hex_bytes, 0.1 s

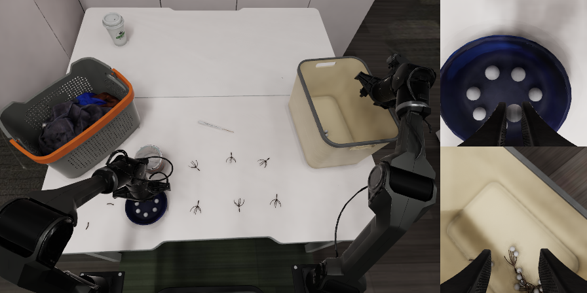R 481 611 513, 16 87 46, 77 18 -61, 39. L -204 811 252, 0 100 -1, 99 0 16, 13. Camera 866, 3 88 48, 100 -3 0

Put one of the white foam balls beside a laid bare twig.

8008008008067FE8029938A79047D98007FE903ECC
